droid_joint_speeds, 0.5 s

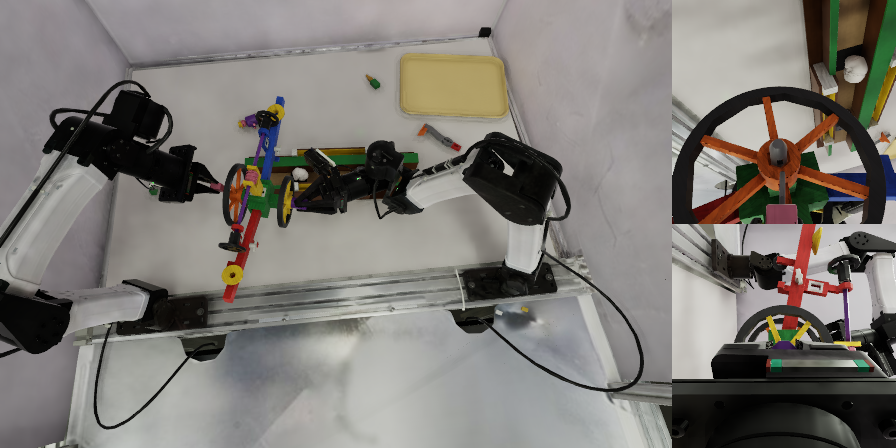R joints 54 113 51 62 -51 89, 172 57 185, -26 97 -1, 0 1 100, 21. L joints -25 74 73 -72 27 -101, 206 222 232, 6 -53 -85, 95 -24 21, 12. Camera -145 5 885, 36 -2 -93, -9 -100 -2

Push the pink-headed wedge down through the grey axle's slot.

[0.00, 0.00, 0.00, 0.00, 0.00, 0.00, 1.00, 0.00, 0.00, 0.00, 0.01, 0.00, 0.00, 1.00]
